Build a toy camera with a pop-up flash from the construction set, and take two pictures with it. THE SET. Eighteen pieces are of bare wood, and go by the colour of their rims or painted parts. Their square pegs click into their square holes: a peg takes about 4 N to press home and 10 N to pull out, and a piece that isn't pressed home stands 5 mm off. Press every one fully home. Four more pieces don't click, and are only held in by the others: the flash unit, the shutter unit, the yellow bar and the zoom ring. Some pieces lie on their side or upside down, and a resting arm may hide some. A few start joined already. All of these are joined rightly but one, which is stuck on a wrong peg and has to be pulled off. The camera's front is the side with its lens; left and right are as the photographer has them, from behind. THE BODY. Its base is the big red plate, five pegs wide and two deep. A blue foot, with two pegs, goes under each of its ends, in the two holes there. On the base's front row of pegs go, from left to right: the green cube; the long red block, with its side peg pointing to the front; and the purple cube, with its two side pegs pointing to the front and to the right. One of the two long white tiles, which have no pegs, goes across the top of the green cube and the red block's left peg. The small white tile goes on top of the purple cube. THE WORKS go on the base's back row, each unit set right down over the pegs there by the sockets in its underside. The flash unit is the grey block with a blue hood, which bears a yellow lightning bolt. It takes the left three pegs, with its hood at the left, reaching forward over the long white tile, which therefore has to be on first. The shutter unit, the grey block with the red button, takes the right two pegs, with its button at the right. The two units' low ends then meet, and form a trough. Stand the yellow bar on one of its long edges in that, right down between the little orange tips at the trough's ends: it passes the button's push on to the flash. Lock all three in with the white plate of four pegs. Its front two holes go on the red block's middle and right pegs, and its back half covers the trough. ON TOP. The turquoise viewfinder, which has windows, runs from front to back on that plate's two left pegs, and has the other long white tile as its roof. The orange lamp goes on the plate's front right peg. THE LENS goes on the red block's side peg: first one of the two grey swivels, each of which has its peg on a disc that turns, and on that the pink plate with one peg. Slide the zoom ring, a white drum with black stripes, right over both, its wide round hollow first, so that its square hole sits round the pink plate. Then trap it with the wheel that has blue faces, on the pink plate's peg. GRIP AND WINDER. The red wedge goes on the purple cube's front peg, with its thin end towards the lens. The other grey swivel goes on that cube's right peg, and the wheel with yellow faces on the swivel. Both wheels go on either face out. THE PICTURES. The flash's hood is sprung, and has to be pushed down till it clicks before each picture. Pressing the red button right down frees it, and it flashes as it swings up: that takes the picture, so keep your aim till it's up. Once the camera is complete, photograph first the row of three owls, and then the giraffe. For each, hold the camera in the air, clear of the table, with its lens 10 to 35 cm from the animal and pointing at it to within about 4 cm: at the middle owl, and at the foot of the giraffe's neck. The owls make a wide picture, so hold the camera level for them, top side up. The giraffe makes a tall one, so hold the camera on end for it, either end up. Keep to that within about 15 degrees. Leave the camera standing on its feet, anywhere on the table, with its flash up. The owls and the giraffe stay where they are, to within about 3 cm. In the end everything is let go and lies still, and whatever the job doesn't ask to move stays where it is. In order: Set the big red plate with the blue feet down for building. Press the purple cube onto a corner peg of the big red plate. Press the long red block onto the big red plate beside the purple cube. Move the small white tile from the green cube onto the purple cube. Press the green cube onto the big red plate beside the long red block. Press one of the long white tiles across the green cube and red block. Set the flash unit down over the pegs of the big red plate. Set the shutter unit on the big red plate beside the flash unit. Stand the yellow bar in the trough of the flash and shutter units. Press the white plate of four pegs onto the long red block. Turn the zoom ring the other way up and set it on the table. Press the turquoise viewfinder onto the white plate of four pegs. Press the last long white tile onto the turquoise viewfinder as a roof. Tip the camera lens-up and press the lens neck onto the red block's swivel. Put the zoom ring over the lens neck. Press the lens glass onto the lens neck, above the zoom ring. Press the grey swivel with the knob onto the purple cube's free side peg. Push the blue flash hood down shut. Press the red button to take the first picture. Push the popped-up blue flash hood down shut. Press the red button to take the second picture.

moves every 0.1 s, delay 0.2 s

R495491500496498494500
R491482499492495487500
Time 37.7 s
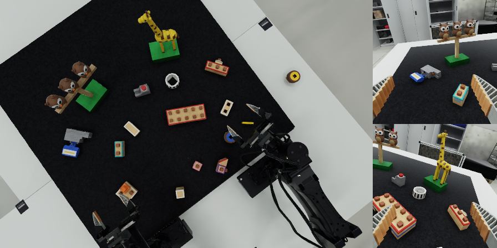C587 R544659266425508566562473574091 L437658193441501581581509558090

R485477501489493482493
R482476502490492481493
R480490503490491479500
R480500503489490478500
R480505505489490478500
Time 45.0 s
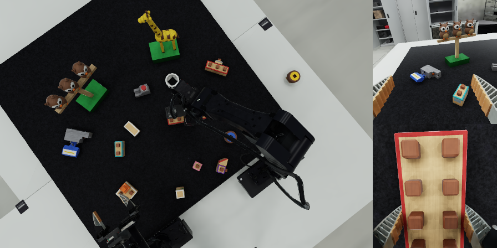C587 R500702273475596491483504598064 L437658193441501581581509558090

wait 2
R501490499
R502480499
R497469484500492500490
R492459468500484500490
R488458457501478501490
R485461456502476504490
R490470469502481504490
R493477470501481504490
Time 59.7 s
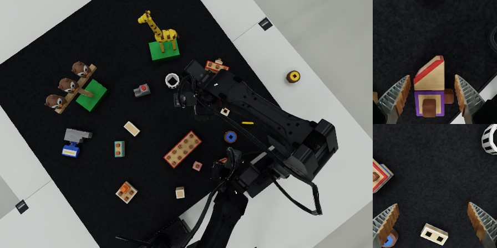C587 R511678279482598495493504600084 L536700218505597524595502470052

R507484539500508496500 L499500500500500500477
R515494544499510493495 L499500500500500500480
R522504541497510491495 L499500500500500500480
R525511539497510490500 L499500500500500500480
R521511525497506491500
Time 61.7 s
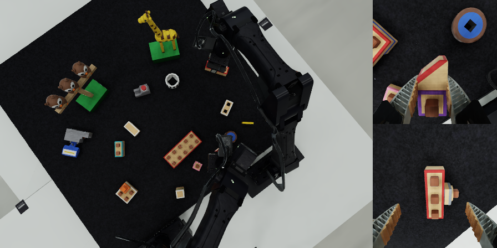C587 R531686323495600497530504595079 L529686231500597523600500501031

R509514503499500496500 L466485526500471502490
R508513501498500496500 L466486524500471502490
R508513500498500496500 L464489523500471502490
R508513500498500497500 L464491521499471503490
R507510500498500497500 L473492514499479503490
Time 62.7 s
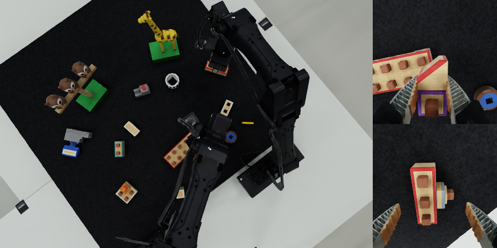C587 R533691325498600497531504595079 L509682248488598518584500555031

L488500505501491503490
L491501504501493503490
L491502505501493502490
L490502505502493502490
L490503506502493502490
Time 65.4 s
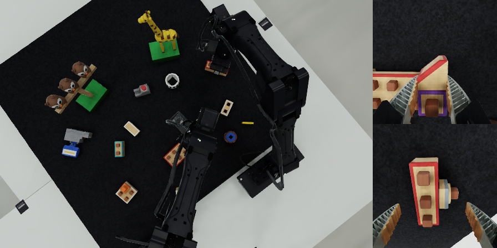C587 R535695323499600494531506595079 L501688250480597517572503569031

R497510507
R498511507
R498513505
R499515504
R499515504
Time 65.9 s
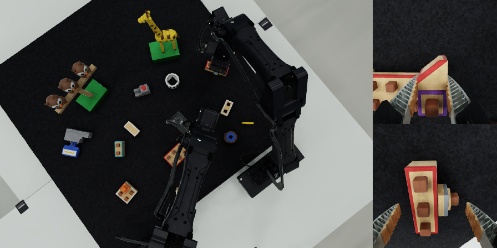C587 R535697324499600495531505595079 L501689250480597517572503569031

R498513505 L500498500
R498510505
R499509504 L500498500
R499509504 L500498500
R499509503 L500498500
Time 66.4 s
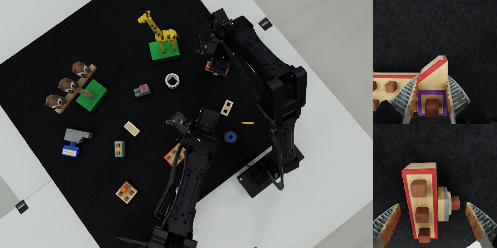C587 R535699324498600496531504595079 L501689250480597517572502569031

R499509503
R499509503
R500507502
R500503502
R499499502
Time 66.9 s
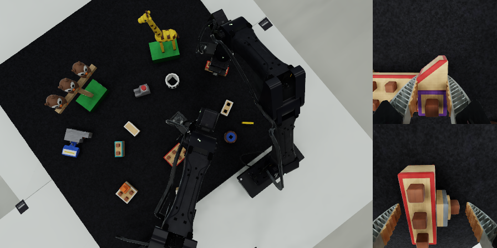C587 R534701324498600496531504595079 L501689250480597517572502569031

R499498501
R499498501
R499498501
R499498500
R499498501
R499498500
R499498500
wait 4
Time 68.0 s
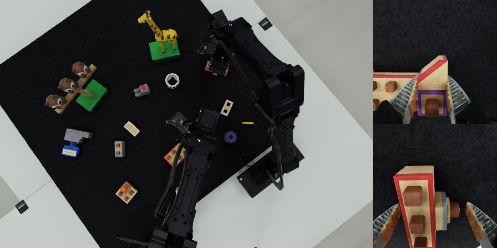C587 R535702325498600496531504595079 L501689250480596517572502569030

R500498501501501500460 L501500499
R500498501501501500460 L502500499500501499490
R500499501501501500478
R501499500500500499479
R501499500500500499479 L501502499
R501499500500500499479 L501503499
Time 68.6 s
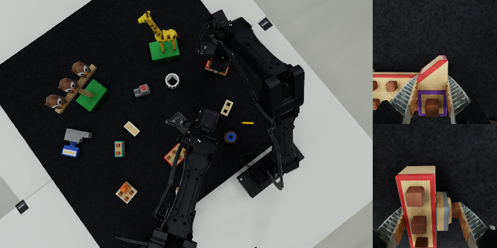C587 R534702325498600496531504595059 L501688251481596518572502569031

R501495500 L501502499
R501491500 L502501501
R501489500 L502500501
R502487499 L502500501
R502487498
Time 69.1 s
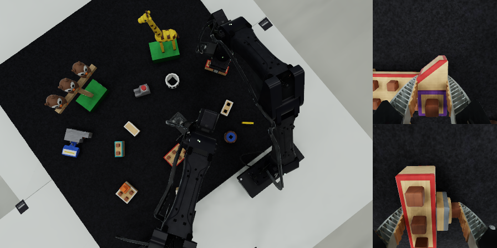C587 R534701325498600496531504595059 L501689250480597517572502569031

R502486498
R502486500
R502488500
R502490500
R502492499
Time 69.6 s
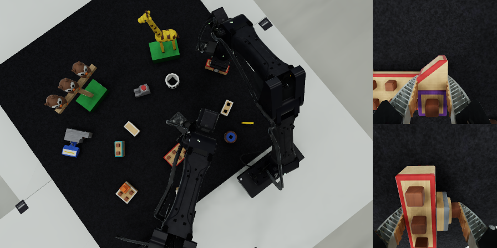C587 R534699325498600496531505595059 L501689250481597518572501569031

R501492500
R501492500
R501492501
R501493501
R500493501
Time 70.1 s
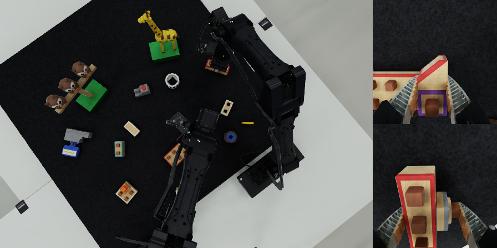C587 R535698325499600495531505595059 L501689250481597518572501569031

R499495501
R499497501
hold
hold
hold
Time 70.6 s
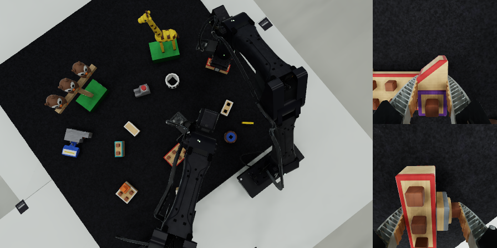C587 R535696325499600496531504595059 L501689250481597518572501569031

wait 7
L500502500
L500504499499500501490
L500505499
L500507499498500501490
L500507499
L500507499
L500508499499500501490
L500509499500501500490
L500509499
L500508500
L501503501
L501503500
L500503500
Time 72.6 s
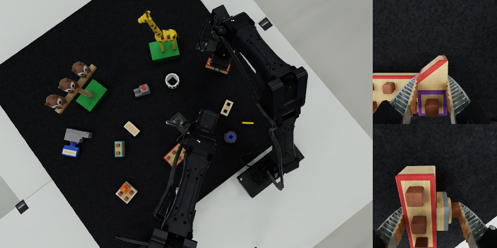C587 R535696325499600496531504595059 L501690250481597518573501569031

L501503500
L501502500
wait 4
L500508497498500500490
L499514494496500500490
L499514493496500500490
L499517491495500500490
L499519489493500501490
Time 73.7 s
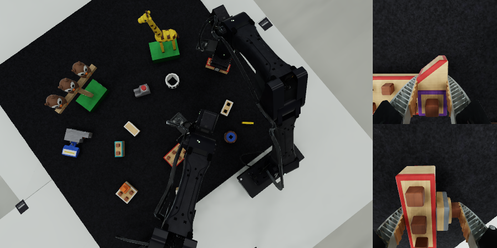C587 R535696325499600496531504595059 L501691250481597518573501568031

L499519488493500501490
L499517489493500501490
L498517489493500501490
L499511492495500500490
L499505496497500500490
L499505496
L499505496
L499505496
L499505496
L499505495
L499505496
L499505496
L500505496
L499505496
L499505496
L499505496
L499505496
L499504496
L499504496
L499504496
L499504496
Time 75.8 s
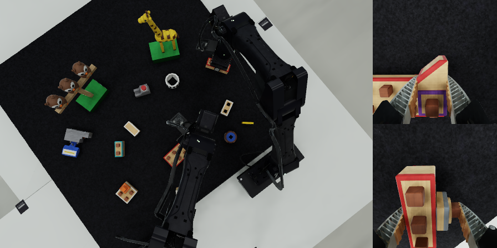C587 R535696325499600496531504595059 L501692250482597518573501568031

L499504496
L499504496
L499504496
L499504497
L499504497
L500500498500500501490
L500497499501500501490
L499498499501500501522
L500498499501500500522
L500498500501500500517
L502491506504500500500
L503480507506500500500
L503471506506500500500
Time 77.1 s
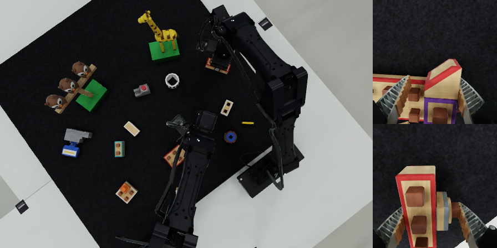C587 R535696325499600496531504595059 L501695247481597513573505568051

R490493492500497500490 L504466505506500500500
R480485484500493500490 L504461505506500499500
R471478477500490500490 L505457508508500499500
R476479480500491501490 L504460510509499499500
R476476478501490501490 L493457507509501498500
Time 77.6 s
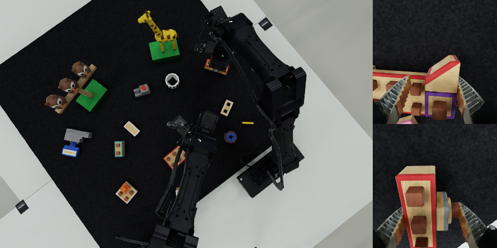C587 R532696323499600496529504596059 L501693246480598510574508567051

R477473476501490501490 L481453503509502498500
R473468471502488501490 L471447499509503498500
R479469477502490502490 L474453501509502498500
R479469474502488502490 L472460499508504498500
R481471472502488502490 L472467496507506498500
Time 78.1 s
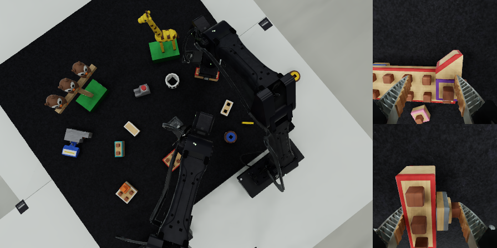C587 R521693315501600494517506598059 L496685243481598509575508566051

R478472467502486501490 L466468491506507499500
R483476472501489501490 L474467498508505499500
R483477469501488501490 L475468497509506499500
R485478467501488500490 L474471494509507498500
R483477462501486500490 L468473488508507498500
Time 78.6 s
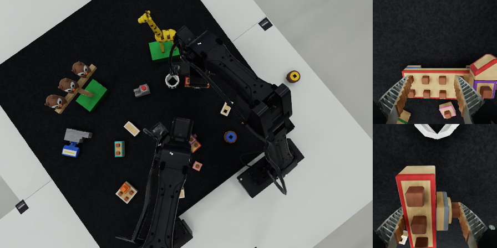C587 R511688305500600496502504600059 L485680237483598506578510562051

R487478470501489501490 L474472498511505499500
R488478468501488501490 L476473497511506499500
R490479466501488500490 L476477493511508499500
R488479460501486500490 L471479486510508499500
R491480468501489501490 L476478496512506500500
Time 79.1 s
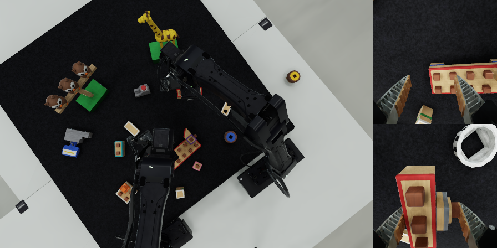C587 R503684294501600495488505599059 L475678228486599503581510557051

R492480466501488501490 L479478497513507500500
R494481465501488501490 L479482494513508500500
R492480459501486500490 L473485485512508500500
R494482467501488501490 L478482494513506501500
R494482465501487501490 L481484495513508502500
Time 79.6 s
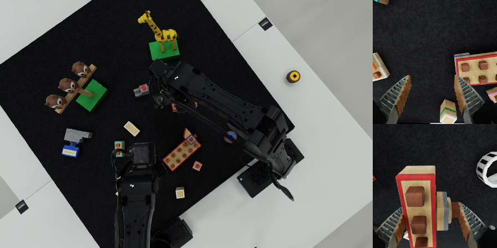C587 R497682282502600495474505596059 L465677217489599502585508552051

R498483464501487500490 L482487492513509502500
R497482458501485500490 L477491482512509502500
R499483467501488501490 L481487493513507503500
R500484465501488501490 L484489494513508503500
R502485464501487501490 L485493491513509503500
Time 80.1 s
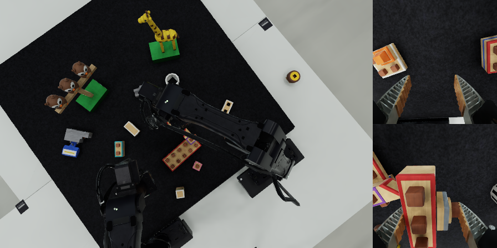C587 R491679267502600496458505591059 L458679204492600502588506546051

R501485459501485501490 L482498481513509503500
R500487453501483502490 L485493492513507504500
R501489453501483502490 L488488508513506505500
R504491467501487502490 L491486518513505505500
R503496476501490503490 L491487519512503505500
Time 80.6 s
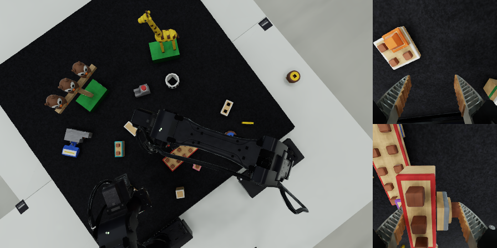C587 R489678251504600496443506582059 L455681193495600504592503540051

R503501482501492503490 L491487518512501505500
R503500487502494503490 L491487517511500505500
R501496491502495504490 L492488515510500505500
R500491497502497504490 L494490511508500504500
R501489500502498504490 L495493508505500502500
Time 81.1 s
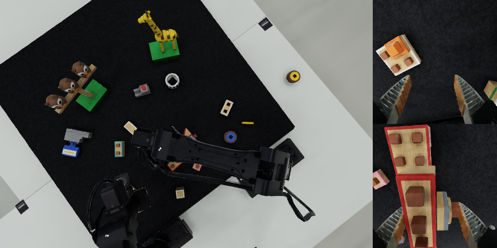C587 R490681242506600496435507576059 L454680195493599509593503537051

R501489500502498503490 L497496504
R502495500501498503490 L498498502
R502502500501498503490 L500498502
R502509499
R500511499
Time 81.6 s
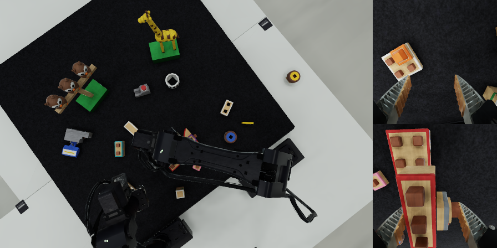C587 R490680241504600497434505575059 L452678197491599514593503537051

R497509499
R496508498 L501501499
R497510497 L501501499
R498512496
R498513496
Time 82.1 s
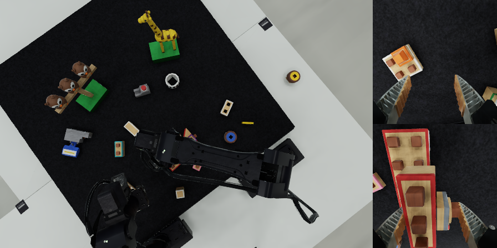C587 R490682241502600497433503575059 L452678198491598515593503537051

R499511497
R500511497
R501510497
R502510497
R502510498500500497490
